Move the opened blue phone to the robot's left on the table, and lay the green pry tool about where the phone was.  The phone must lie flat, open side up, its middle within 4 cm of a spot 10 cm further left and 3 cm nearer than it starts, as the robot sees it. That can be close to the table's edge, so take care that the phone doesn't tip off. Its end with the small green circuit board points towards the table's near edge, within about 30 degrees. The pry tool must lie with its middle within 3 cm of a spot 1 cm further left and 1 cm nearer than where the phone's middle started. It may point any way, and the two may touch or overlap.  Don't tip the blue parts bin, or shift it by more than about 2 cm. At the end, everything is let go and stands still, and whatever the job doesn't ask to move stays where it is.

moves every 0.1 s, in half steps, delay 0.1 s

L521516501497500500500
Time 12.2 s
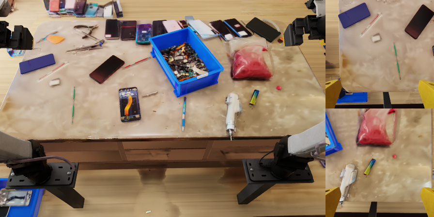C555 R605613388500592540600498504094 L396612383501589545600499500094

L544530503497498500500
L562540504497496500500
L568536501500492500500
L562534499500488500500
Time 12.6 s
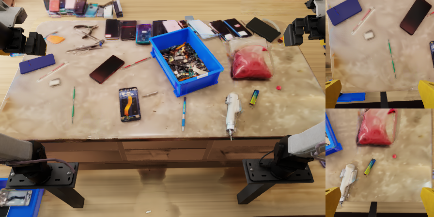C555 R605613388500592540600498504094 L404619384503591541600499497094

L559534501500486500500
L561536503499484501500
L560536504499486501500
L560538504500486500500
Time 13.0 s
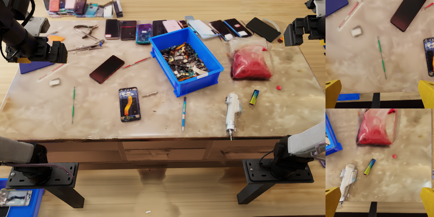C555 R605613388500592540600498504094 L418627384501592538600500498094

L560544507499486501500
L561546509497486500500
L562546510497486500500
L564546508497486500500
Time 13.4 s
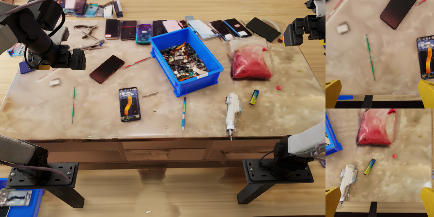C555 R605613388500592540600498504094 L429635384500593536600500500094

L562544507497486500500
L564546508497486500500
L567546508497488500500
L565546507497488500500
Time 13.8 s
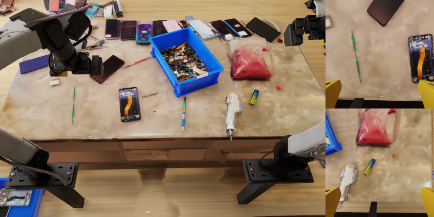C555 R605613388500592540600498504094 L440643385498594533600501503094

L565548507497488500500
L565548507499490501500
L565548507499490501500
L565550507497490500500
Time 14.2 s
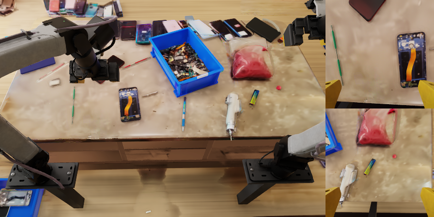C555 R605613388500592540600498504094 L450651385497595530600501506094

L565550510499490499500
L567546511500492497500
L564546511500492497500
L561546514501492496500
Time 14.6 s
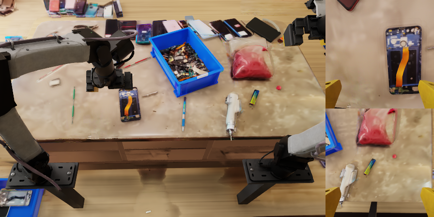C555 R605613388500592540600498504094 L460664385494597525600504509094

L557542516504492496500
L547526514504494496500
L536520512504496496500
L529518516506496494500
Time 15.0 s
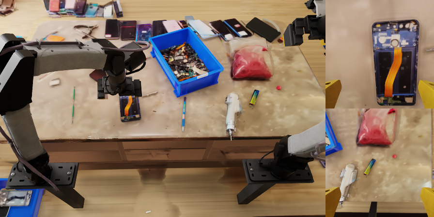C555 R605613388500592540600498504094 L465672385493597523599505511094

L526518514504498496500
L519520507
L516520504
L514520503500500497500
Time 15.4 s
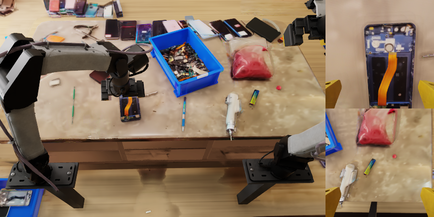C555 R605613388500592540600498504094 L467675387494597524599503513094

L511522500
L510524496
L510526496
L510520496
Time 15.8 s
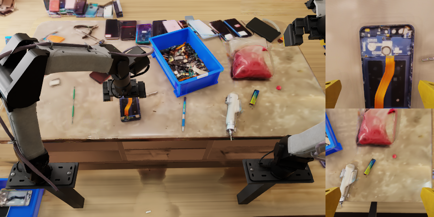C555 R605613388500592540600498504094 L468677387495597525599502513094

L508514494
L508508494
L510508496
L510506496
L510506496
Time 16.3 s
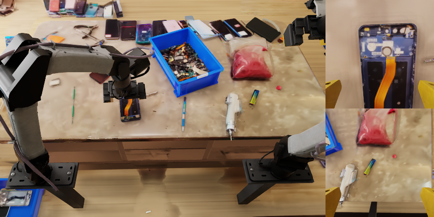C555 R605613388500592540600498504094 L468679387494597524599502513094

L507506496
L504506498
hold
hold
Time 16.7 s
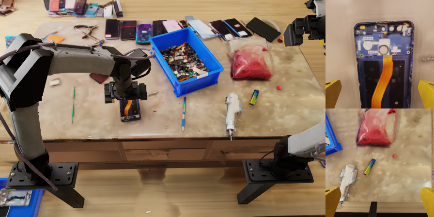C555 R605613388500592540600498504094 L469679387495597524599502513094

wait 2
L506502494500498500500
L508504488
L507508490500496500500
L501508496
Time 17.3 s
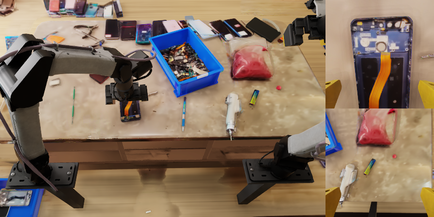C555 R605613388500592540600498504094 L470680385495597524599502513094

L499512501
L497516503
L496516502
L494518500
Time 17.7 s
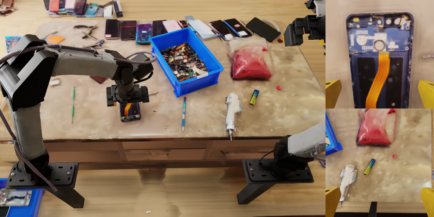C555 R605613388500592540600498504094 L470683385495597524599502514094

L496516502
L499510501
L496506502
L497504503
